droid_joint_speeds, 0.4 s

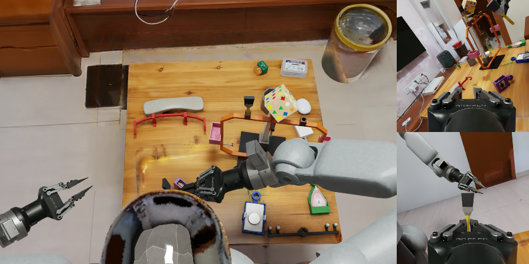R joints 41 35 -112 123 81 6 -30, 256 21 311, -13 91 -39, 95 0 -32, 7. L joints 32 15 68 -116 -16 -43 -12, 307 261 243, 61 -73 -30, -76 -44 -47, 23. Camera -64 -32 1318, 44 0 -90, 0 -100 0

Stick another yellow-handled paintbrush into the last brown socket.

[-0.20, -0.25, 0.30, -0.14, 0.28, 0.40, -0.40, 1.00, 0.00, 0.00, 0.00, 0.00, 0.00, 0.00, 0.00, 0.76]
